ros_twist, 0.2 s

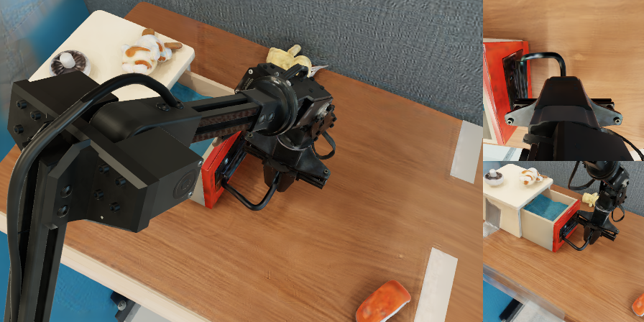R 356 -46 44, 0 13 -99, 5 -99 -13, 7. Camera 28 -180 629, 47 26 -84, 49 -87 0

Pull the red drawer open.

twist: {linear: {x: -0.006, y: 0.009, z: -0.001}, angular: {x: 0.01, y: 0.02, z: 0.06}}
gripper: {position: 0.000}
